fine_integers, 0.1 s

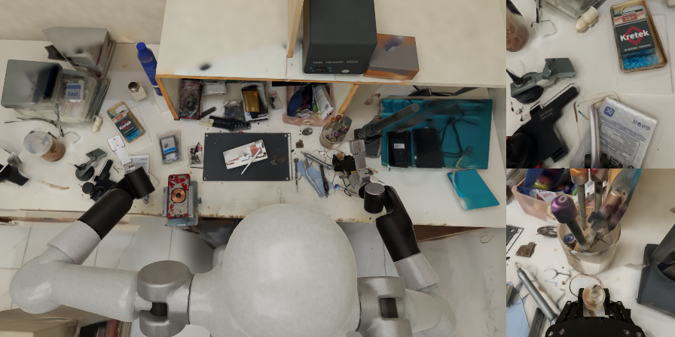R 481 -266 18, 76 22 -62, 28 -96 0, 27. L 367 492 23, 29 43 -86, 59 -79 -19, 16. Camera 54 47 1168, 31 1 -95, 4 -100 0
48110,-26617,1848,-26915,-3828,-13095,2659,36690,49199,2287,-26236,-7953,-5882,1550

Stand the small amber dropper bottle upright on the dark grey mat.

47750,-26543,4223,-26849,-4040,-13183,0,36538,49238,2284,-26225,-7960,-5889,2715
